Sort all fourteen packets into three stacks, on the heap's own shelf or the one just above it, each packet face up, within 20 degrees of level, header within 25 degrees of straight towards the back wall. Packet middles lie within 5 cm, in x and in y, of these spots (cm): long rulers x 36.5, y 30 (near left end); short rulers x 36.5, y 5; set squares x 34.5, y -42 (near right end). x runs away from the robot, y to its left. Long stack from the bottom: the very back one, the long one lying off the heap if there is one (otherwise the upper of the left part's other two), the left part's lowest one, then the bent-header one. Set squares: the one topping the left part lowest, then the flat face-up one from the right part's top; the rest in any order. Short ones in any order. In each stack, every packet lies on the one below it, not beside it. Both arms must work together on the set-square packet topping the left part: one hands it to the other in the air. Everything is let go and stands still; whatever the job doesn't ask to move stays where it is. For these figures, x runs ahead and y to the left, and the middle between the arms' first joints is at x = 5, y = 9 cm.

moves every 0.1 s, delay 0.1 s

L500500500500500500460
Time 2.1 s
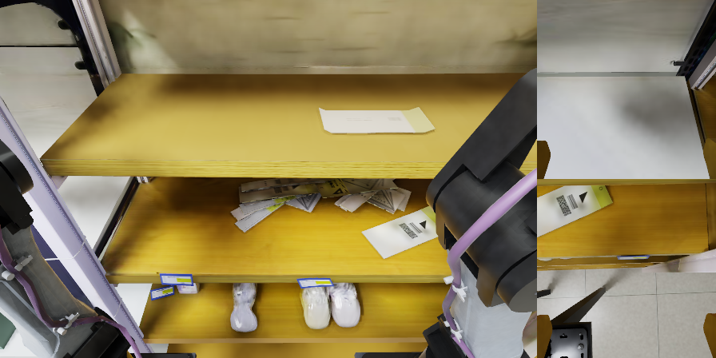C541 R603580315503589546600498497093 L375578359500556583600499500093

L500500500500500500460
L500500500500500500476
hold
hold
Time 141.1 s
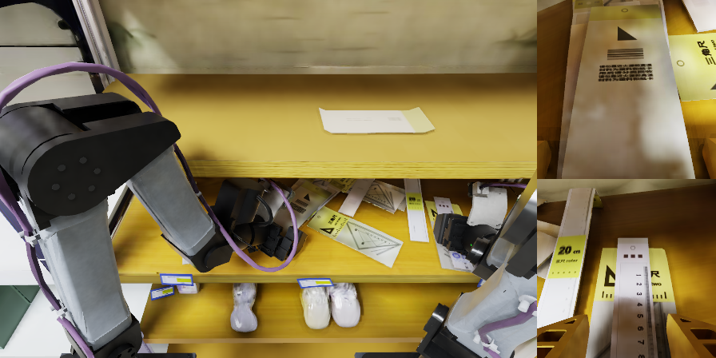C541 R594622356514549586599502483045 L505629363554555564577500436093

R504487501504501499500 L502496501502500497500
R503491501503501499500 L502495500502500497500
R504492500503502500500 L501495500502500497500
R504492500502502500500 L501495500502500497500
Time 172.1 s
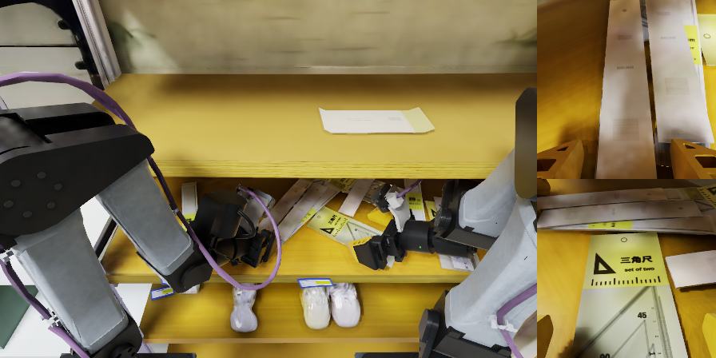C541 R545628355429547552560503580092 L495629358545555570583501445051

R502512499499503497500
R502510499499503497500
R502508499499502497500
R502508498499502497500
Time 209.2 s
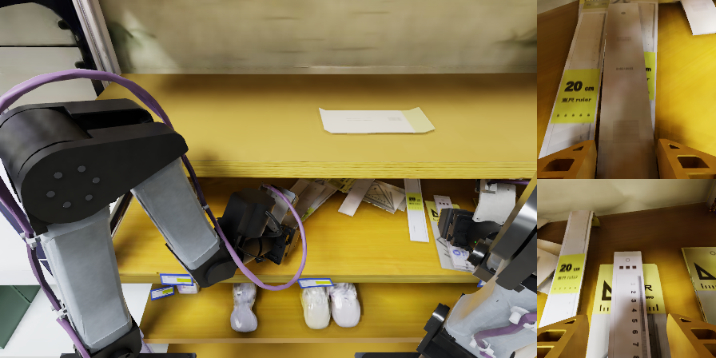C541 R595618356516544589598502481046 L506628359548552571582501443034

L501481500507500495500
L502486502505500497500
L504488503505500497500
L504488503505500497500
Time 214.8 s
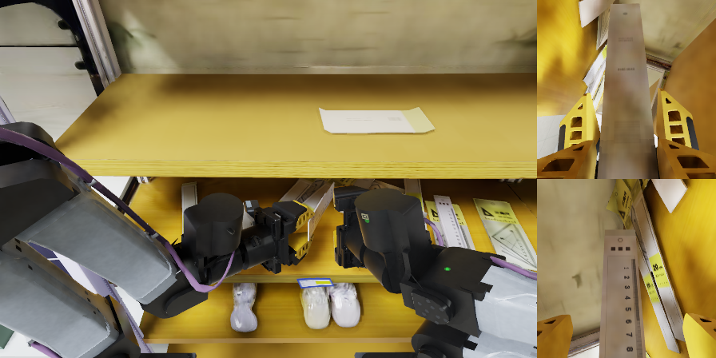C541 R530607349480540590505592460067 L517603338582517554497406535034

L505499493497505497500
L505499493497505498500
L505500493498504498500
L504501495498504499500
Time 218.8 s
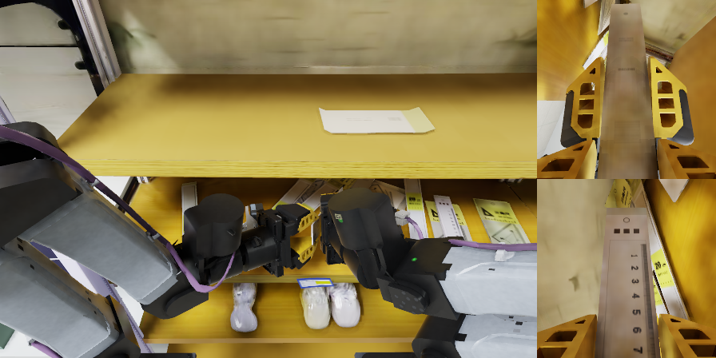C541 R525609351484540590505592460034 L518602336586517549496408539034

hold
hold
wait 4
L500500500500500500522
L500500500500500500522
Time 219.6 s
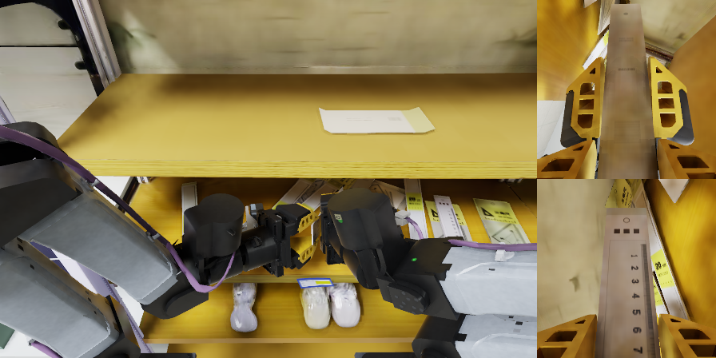C541 R525609351484540590504592461034 L518602336586517549496408539038

L500500500500500500514
R501502500
R501503500
R501503500
R501503499
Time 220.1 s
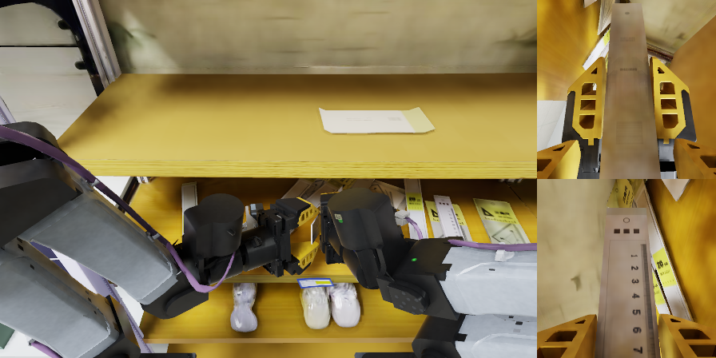C541 R525608352484539591504592461034 L518602336586517549496408539055

R501503499
R506502497 L492502504
R510501495 L483504508
R522502497500498491490 L484507508506500505493
R532506499501496482490 L490507504512502510493
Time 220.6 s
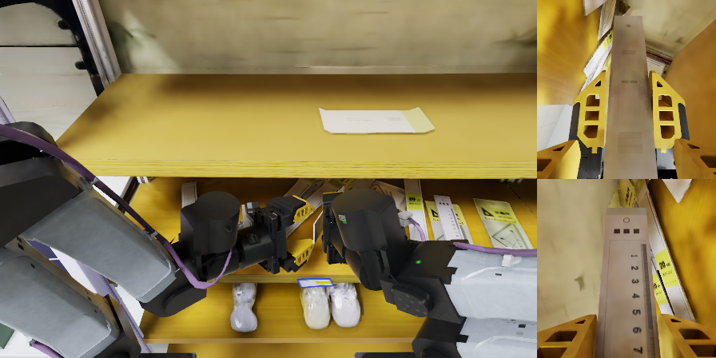C541 R527607351484537592502593463034 L516603338585517550496408539054

R537514500500493474490 L498505499518504513500
R533519498499490470490 L498506500520503516500
R529518497497488468490 L497508501521502518500
R526515497497486467490 L497510502521501519500
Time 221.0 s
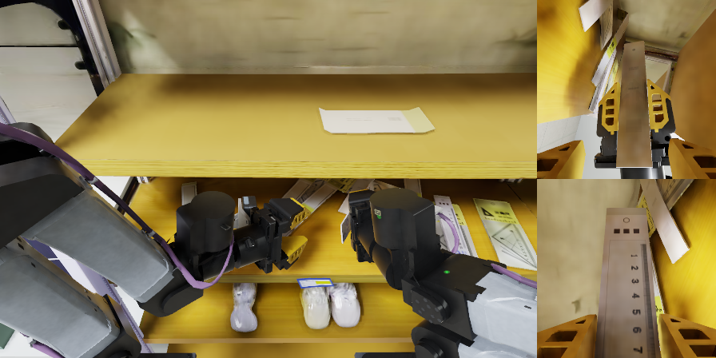C541 R541608353494535593518592466034 L515604339585519550507403524049

R525510498497486468490 L496509504522500520500
R525510497497486468490 L496509504522500520500
R523507497497486468490 L495509505522500520500
R521505497497485469490 L495507506523499520500
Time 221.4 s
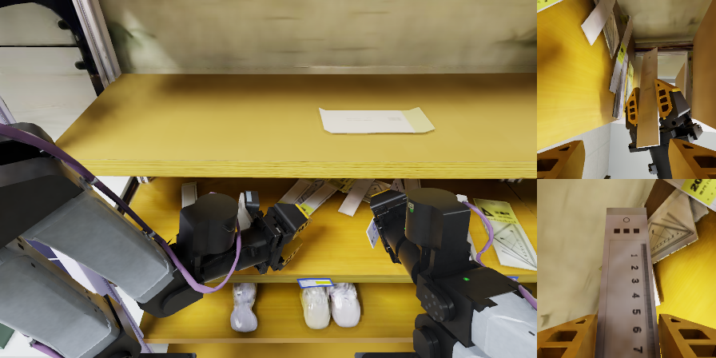C541 R555608354503535594544584467034 L514607339583523551524403504049

R520504498496485470490 L494507507523499521500
R519502499497485470490 L494508508522500522500
R518501500497485470490 L493508510522500522500
R518500502497485470490 L493506510521500522500
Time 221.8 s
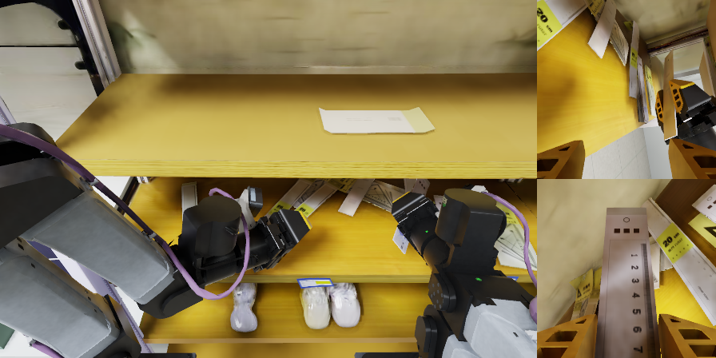C541 R567610353511537592566567466034 L513610340579527554542411483049

R521498504498485470490 L493503511522500521500
R524494506500484470490 L492502511522499521500
R526491506501484470490 L492501510522499520500
R527487506502483470490 L492500509522499520500
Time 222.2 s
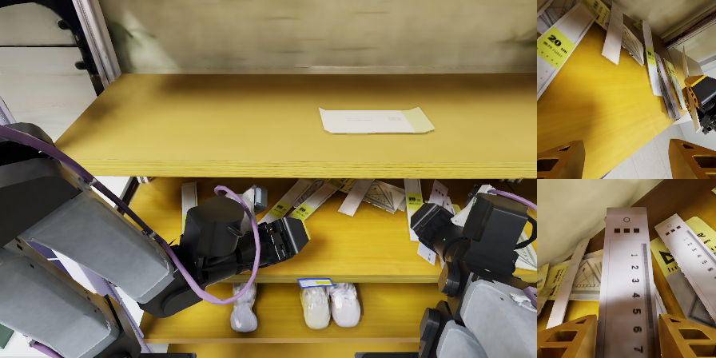C541 R579615351517544588581545462034 L511612341575532558557426466049

R526484508501482471490 L493500506522500520500
R528482511501482471490 L492500504523500520500
R524482518500482474490 L492501503522500521500
R521485521499483476490 L490502502522499521500
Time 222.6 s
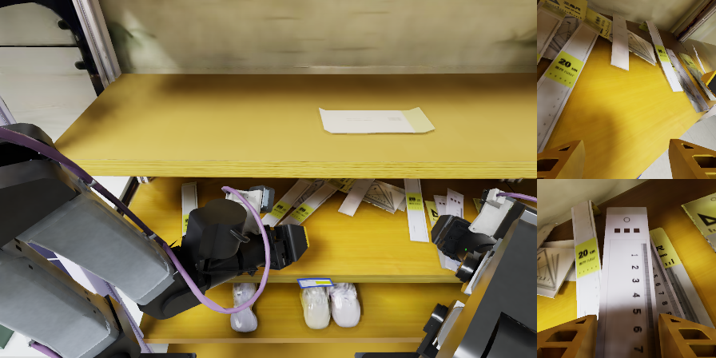C541 R589619349519549585591525466034 L510612342571533562568446450049

R514490522498485481490 L490505505521499522500
R513489521499488484490 L489508508519498523500
R509491519499490487490 L489514515515499525500
R507492517499492490490 L491521521512500527500
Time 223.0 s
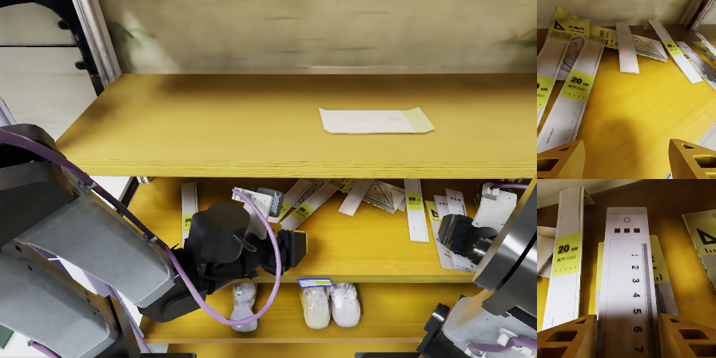C541 R594622353516553583596511474034 L509613343567533567574470440049

R506492515499494492490 L493526529506500527500
R505493514500495493490 L493527535502500526500
R505492512501496494490 L494520525500501519500
R504492510501497495490 L494520517497503515500
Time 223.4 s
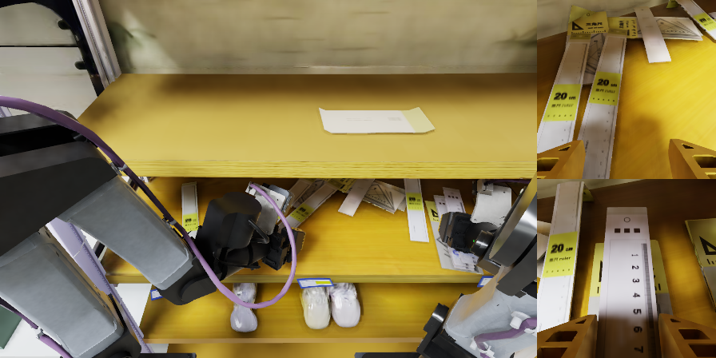C541 R595623355516555582597505478034 L507618352558542570579493439049

R504489509502497496490 L494522512495504513500
R504492511502497496490 L495521513493503511500
R504496511500497497490 L496519512493502509500
R503500512499497498490 L497514507494502506500
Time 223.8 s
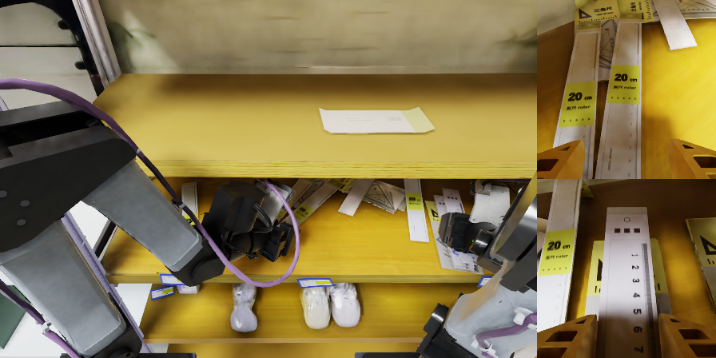C541 R595624355516556581598504478034 L506622357554550568578500438049

R504499513499497498490 L497511502495502505500
R504499513500497497490 L498509500496501503500
R505498513500498497490 L499507500497501502500
R505496512501498497490 L499505501497500502500
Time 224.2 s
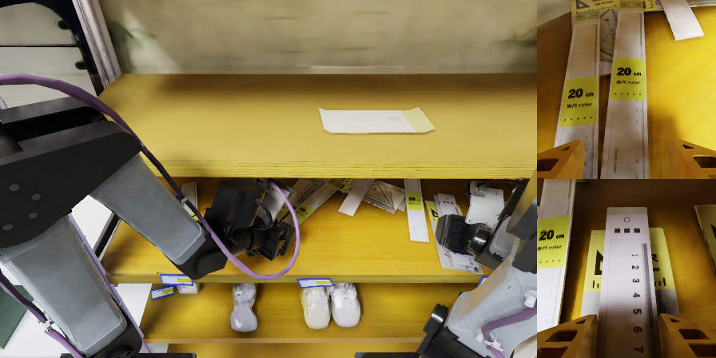C541 R595627356515560578598504479034 L505624358554553565577501436049

R505494512502498497490 L499505501498500502500
R504496510502498497490 L499504501
R503498509502498498490 L499503501
R502500508502497498490 L499502501
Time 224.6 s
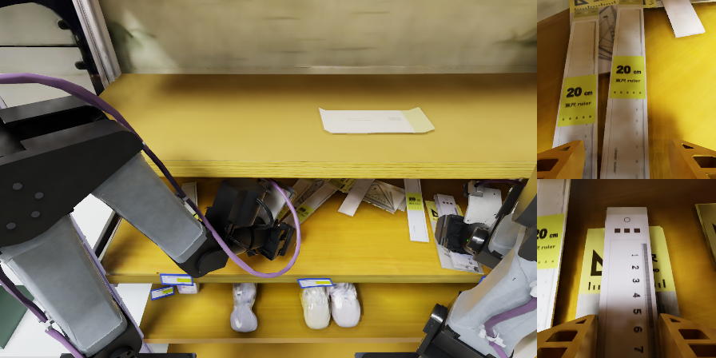C541 R595628357515560578598503479034 L505625358553555565577501436049

R501500507501497499490
R500499506
R499500504
R499500504
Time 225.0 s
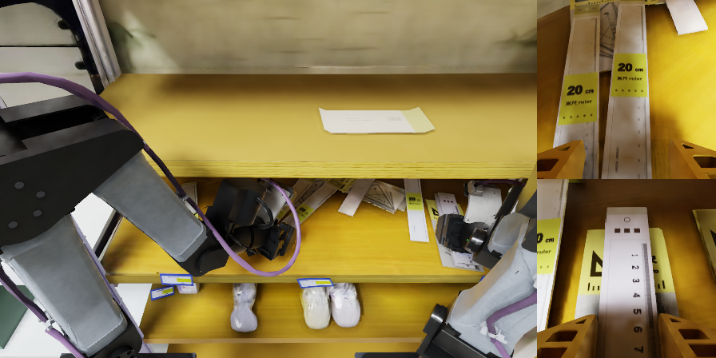C541 R596628358516559579598501479034 L505625358553555564577501436049

R499499504
R499499504
R498500504
R498500503
R497500502
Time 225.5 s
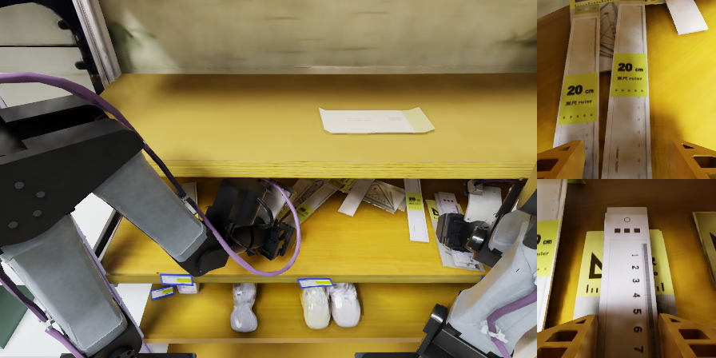C541 R597628359516559579598501479034 L505625358553555564577501436049

R496500501
R497500501
R497500501
R498500500
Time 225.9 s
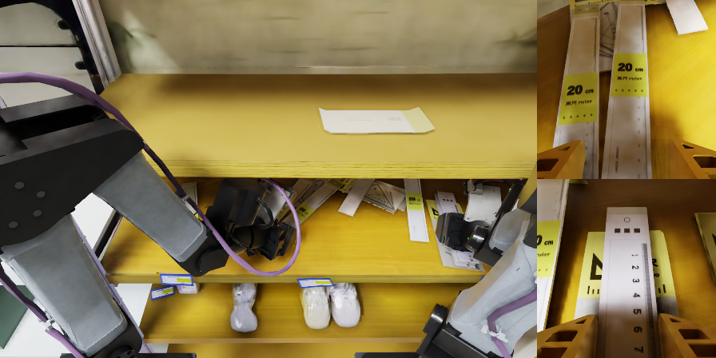C541 R596628359515559579598501480034 L505625358553555564577501436049

hold
hold
hold
hold
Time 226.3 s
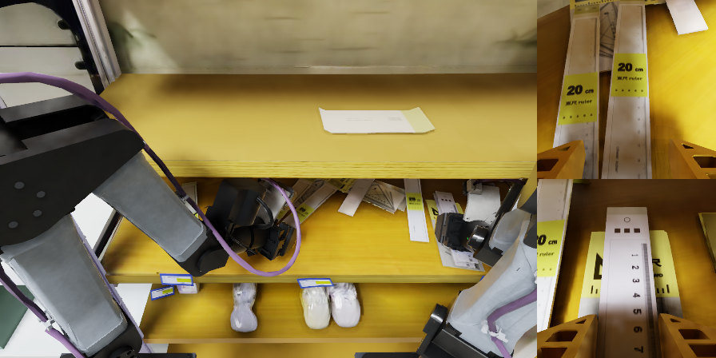C541 R596628359514559579598502481034 L505625358553555564577501436049

R500499500501501499514 L504500504
R500499500501501499512 L509500508499500500500
R500492500504501499508 L512500511499501500500
R501484499506501498500 L513501511498501501500
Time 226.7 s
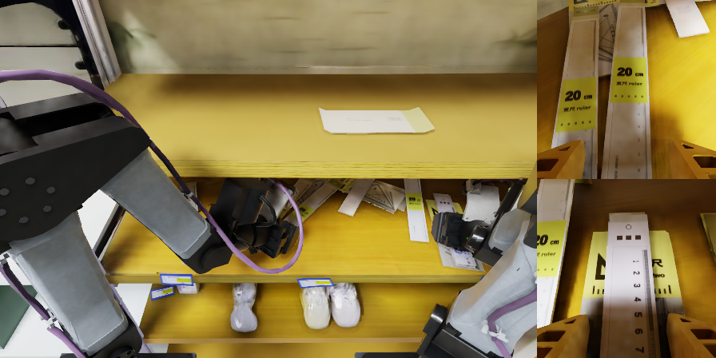C541 R596628359514559579598502482046 L507625360553555564577501436049

R501478499509501498500 L511505508497502502500
R500475498511501498500 L509508506496503503500
R499482497509501499500 L505509503497503503500
R500485496508502500500 L502510500497502502500
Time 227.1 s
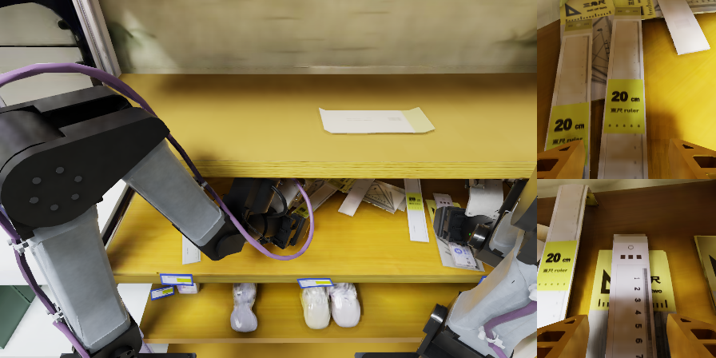C541 R595623360514554583599500483046 L511625364554556563576500435049

R501484497509502499500 L499510498
R502482497509502499500 L499509498
R502482498509502498500 L499507499
R502484499509502499500 L499505500
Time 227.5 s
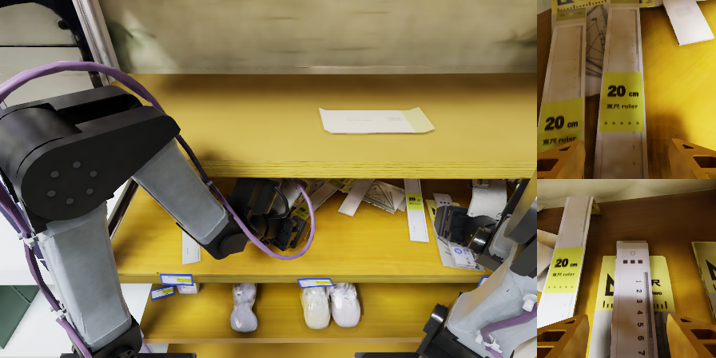C541 R595620360514550585599501483046 L511628363554559561575500434049

R502488498507502499500 L500504500
R502491498505503499500 L500504501
R503492498505503499500 L501502501
R503492498505503499500 L500502500
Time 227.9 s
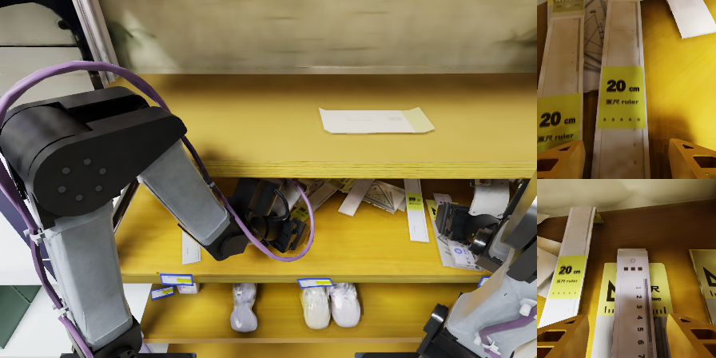C541 R595619360514547587599501483046 L511629364553559561575500434049

R502493498504502499500 L499502499
R503493499503502499500 L499502499
R503494500503501499500 L499502499
R502497500 L499502499
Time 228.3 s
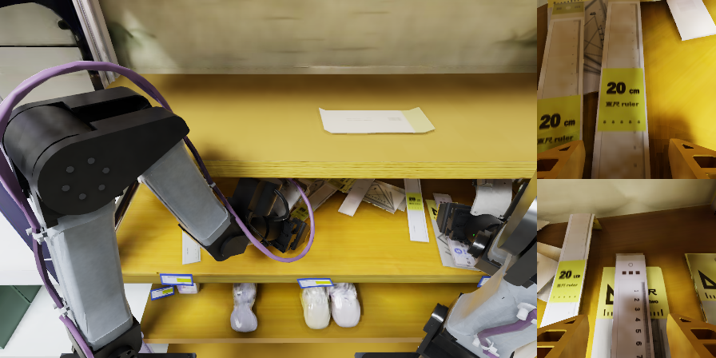C541 R595617359516545588598501482046 L511629364554558561575500434049

R500501499 L499502498
R499502499 L498502498
R499502499 L498502498
L498502498
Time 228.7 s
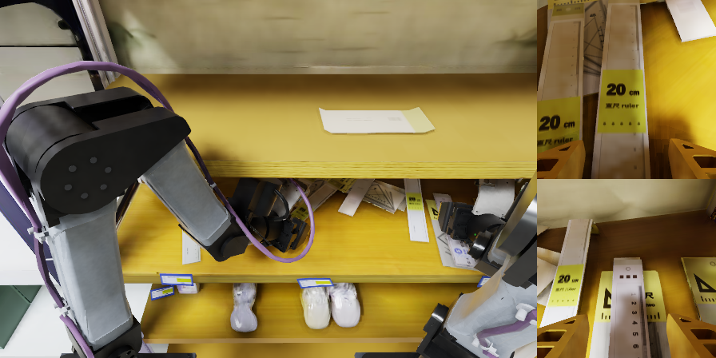C541 R596616359516543589598501481046 L512629364554558561575500434049

L498502498
L498502498
L498503498
L498503499
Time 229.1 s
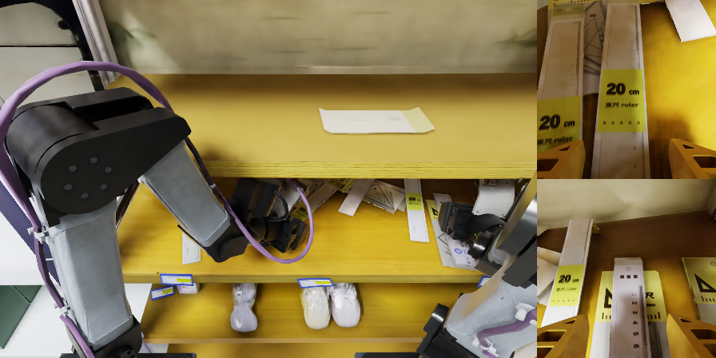C541 R596616359516543589598501482046 L511629364554558561575500433049

L499502499
L499502499
L499502499
L499502499
L499502499
L499502499
L499502499
L499502499
L499502499
L499502499
L499502499
L499502499
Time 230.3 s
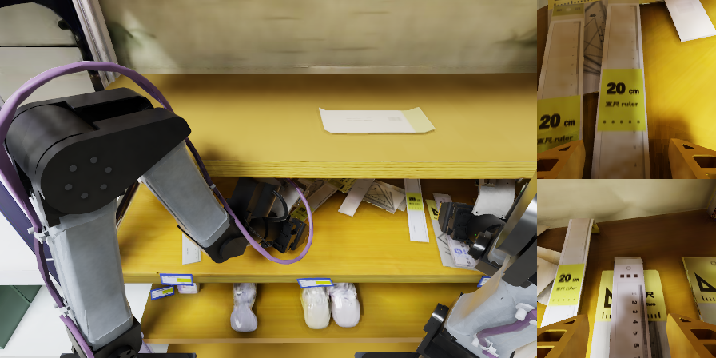C541 R596617359516543589598502482046 L511629364555557561575500433049

L499502499
L499502499
L499503499
L499504499
L499503499
L499503499
L499503499
L499503499
L499503499500500501479
L499503499500500501479
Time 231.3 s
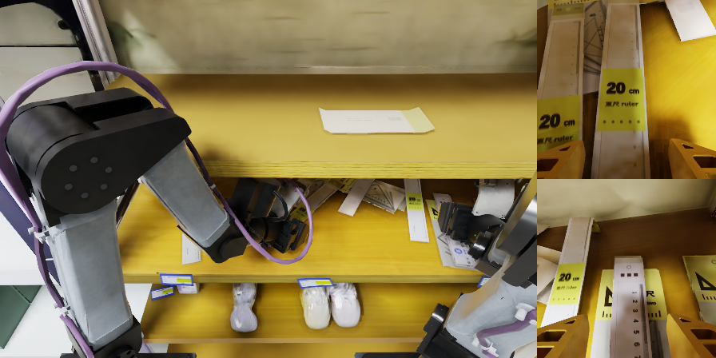C541 R595617359516544589598502482046 L511629364554558561575500433044

L499502499500500501489
L499501499500500501494
L499502499500500501494
L499502499500500501494
L499501499500500501504
L500501499
L499495499501500499500
L499488498503500497500
L498481497505500496500
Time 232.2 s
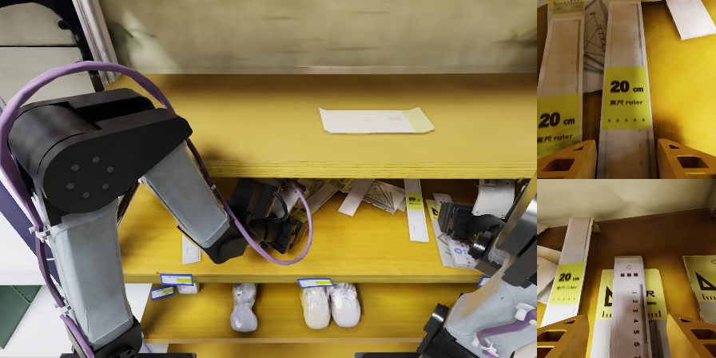C541 R595617359516544589598502482046 L511630364555557561575500433034

L498475497506500494500
L501475500506500495500
L504475504506500495500
L507475507506500494500
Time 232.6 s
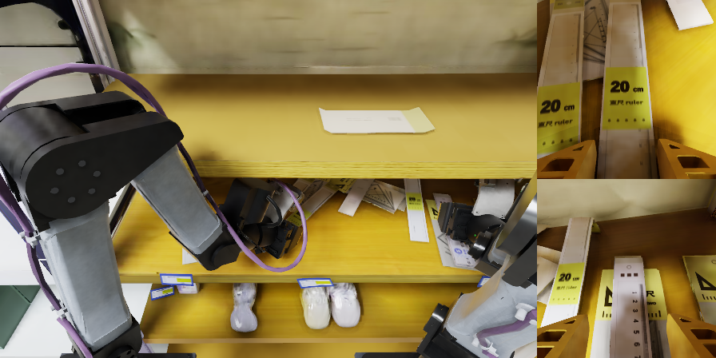C541 R595617359516544589598502482045 L509629361555557561575500433034

L506475507506500494500
L507475507506500494500
L507475507506500494500
L507476507506500495500
L506480507505500495500
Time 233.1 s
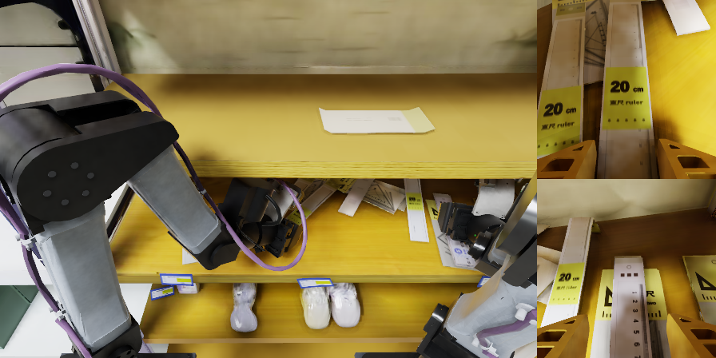C541 R595617359516544589598502482045 L509627361555556562575500433034

L505487506504500497500
L504492505503500498500
L505493504503500498500
L504493504502500498500
L504493505502500498500
L503493505502499498500
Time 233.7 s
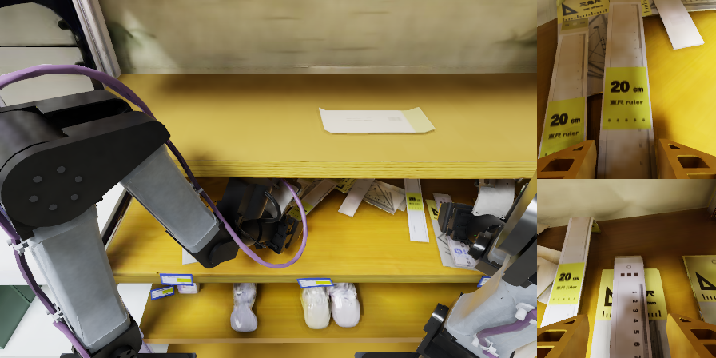C541 R595617359516544589598502482045 L510625362556554563575500433034

L503495503
L502497502
hold
hold
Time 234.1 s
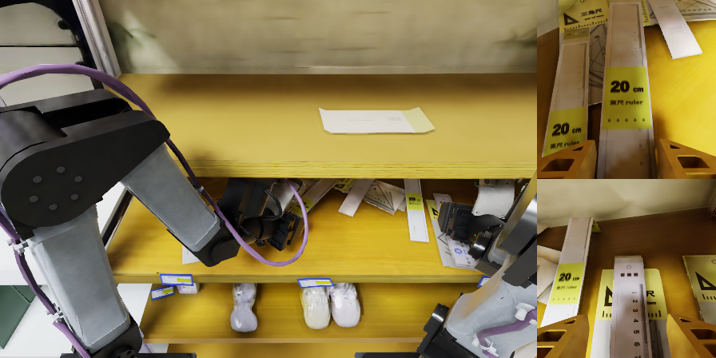C541 R595617359516544589598502482045 L510624363557552564575500433034

hold
hold
hold
hold
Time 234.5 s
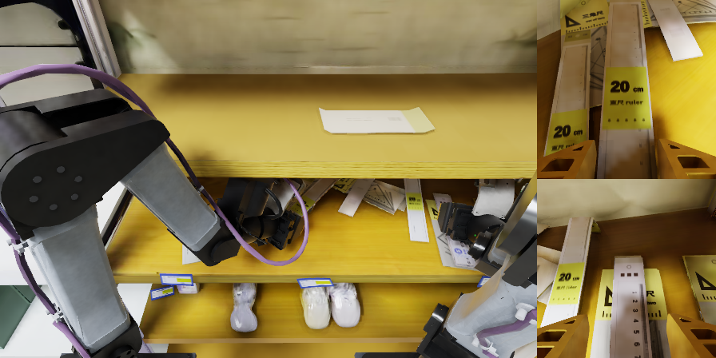C541 R595617359516544589598502482045 L510623363557551564575500434034

hold
L499500497501500500500
L500498494502499499500
L499496489504498498500
L498496483504498497500
L494494478505496497500
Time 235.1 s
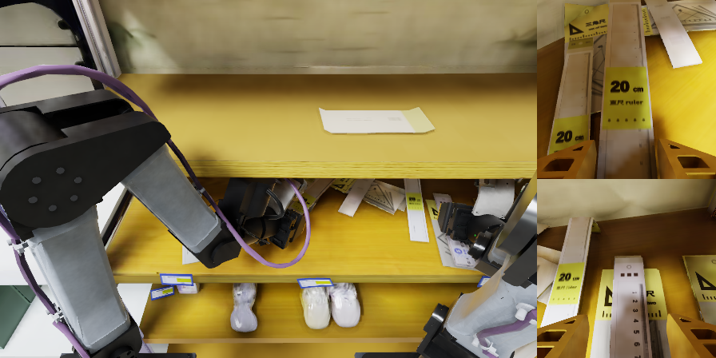C541 R595617359516544589598502482045 L511622363556549567576501435034

L491490478506495496500
L485483476508491493500
L479479476508488492500
L469480484506484494500
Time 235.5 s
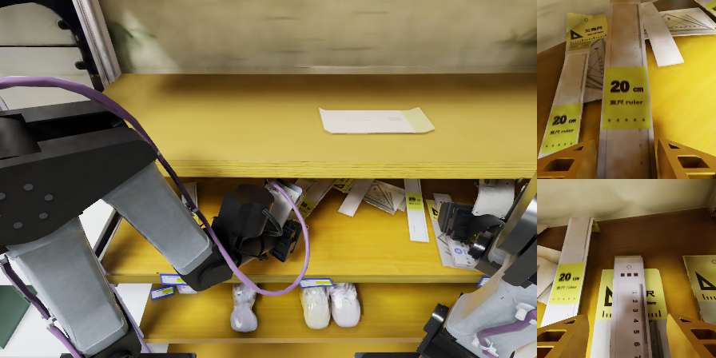C541 R595617359516544589598502482045 L510619355556542572578503438034

L462480495503480496500
L456492503498476499500
L451511502493475504500
L445530499489475508500
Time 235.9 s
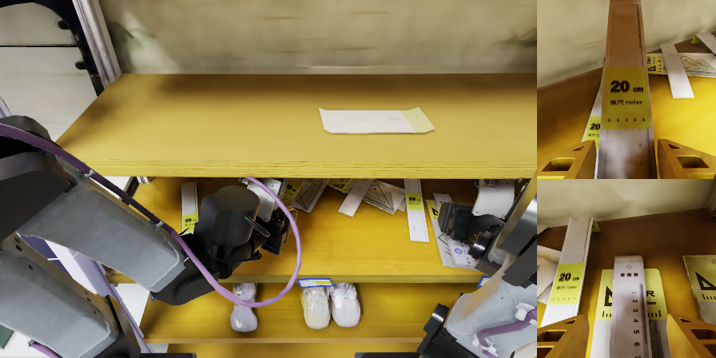C541 R595617359516544589598502482045 L502606355546529584588498453034

L440538496488474509500
L452534494490480509500
L451527495491481507500
L447522496492481506500
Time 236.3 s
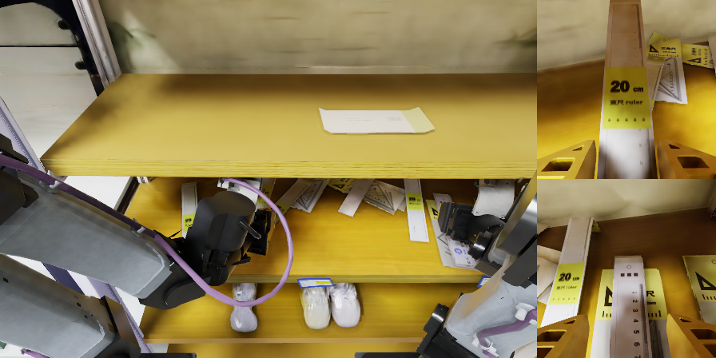C541 R595617359516544589598502482045 L491610355528535590596497472034

L450520496492483506500
L447520494492482507500
L445522493490482508500
L454523492491486508500
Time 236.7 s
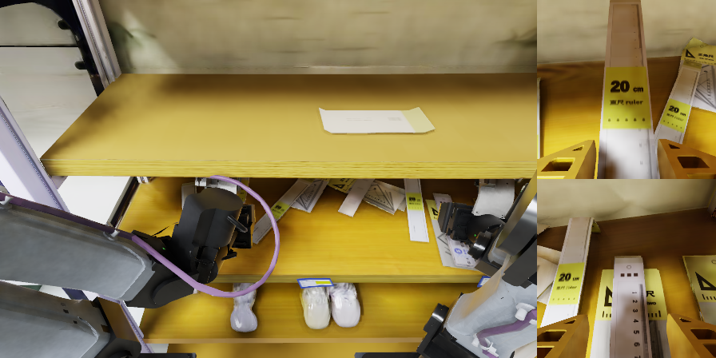C541 R596617359516544589598502482045 L480609356513536592599494488034

L455526491490486508500
L457530489489486509500
L455532490488485508500
L456532491488486507500
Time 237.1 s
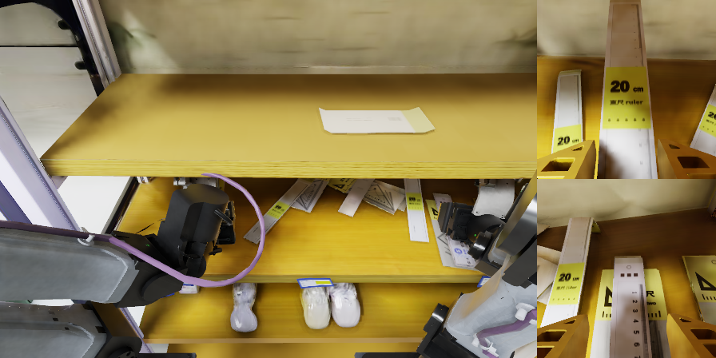C541 R596617359516544589598502482045 L470609356501538592600494502034

L461533491487488507500
L467534490487490507500
L474533489487493506500
L478533489487495505500
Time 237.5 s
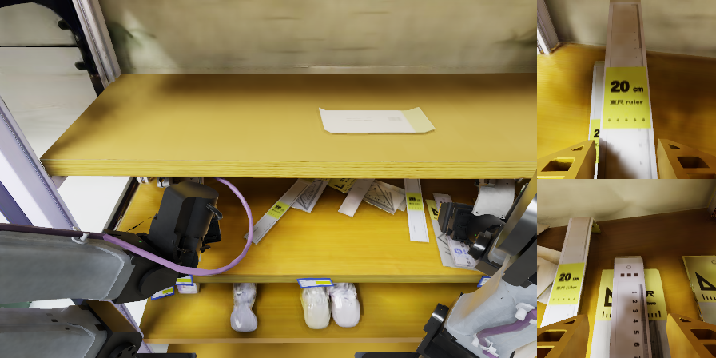C541 R596617359516544589598502482045 L461612357489543590599495515034

L483530488488497505500
L488528488489499505500
L492532487487501504500
L492536487486501504500
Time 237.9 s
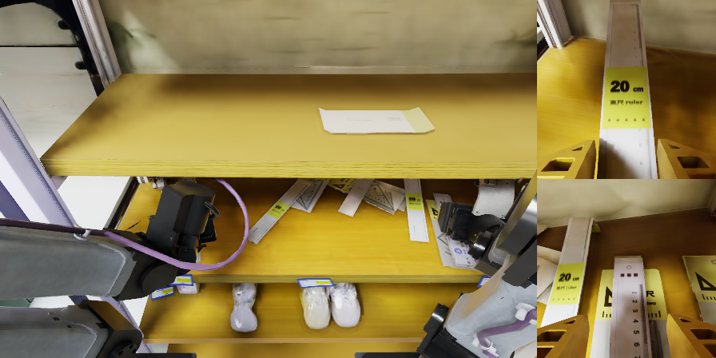C541 R596617359516544589598502482045 L458614357484545588598496519034

L493534487487501503500
L494533487487501503500
L494530488488501502500
L493531488488501502500
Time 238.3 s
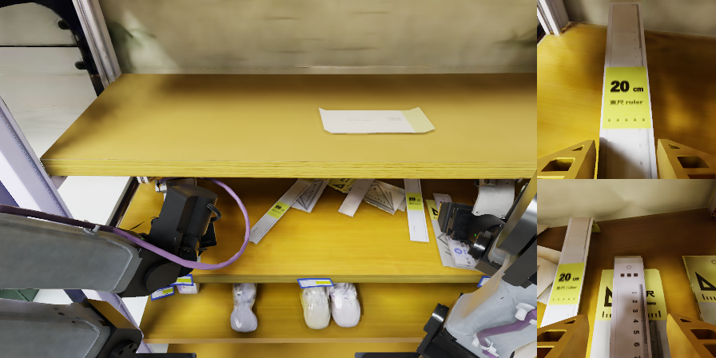C541 R596617359516544589598502482045 L457618357484550585598499519034

L494527489490501502500
L495525489491501501500
L495523490493501501500
L495523490494501501500
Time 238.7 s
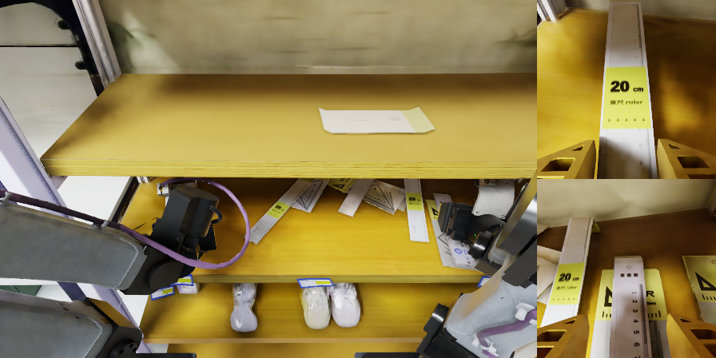C541 R596617359516544589598502482045 L457622357484553583598500519034

L494524490494500501500
L494522490494500501500
L495518490494500501500
L494516490495501501500
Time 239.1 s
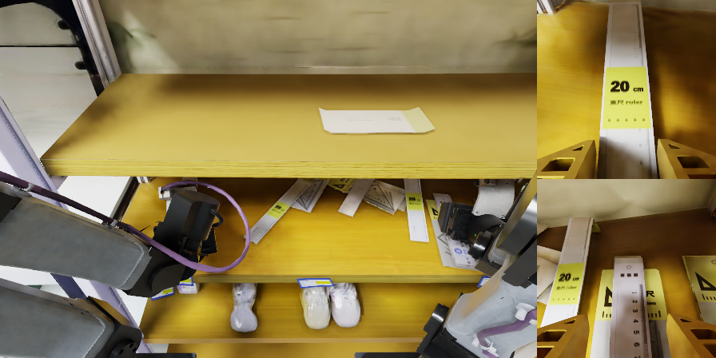C541 R596617359516544589598502482045 L457624356484554583598500519034

L494516490494501501500
L494516489494501502500
L494516489494501502500
L495514490494501502500
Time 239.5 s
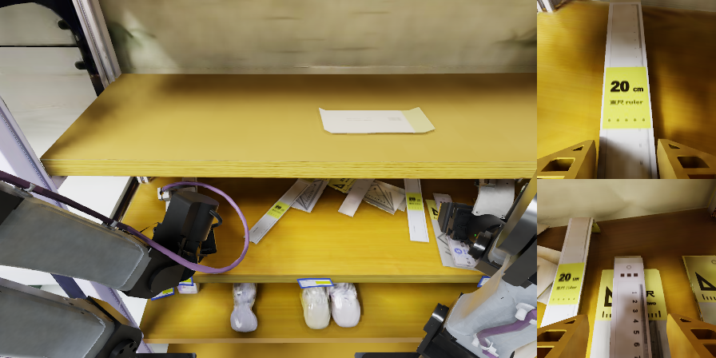C541 R596617359516544589598502482045 L457624356484554583598499519034

L497510494496500502500
L498507496497500501500
L498505497
L498503498
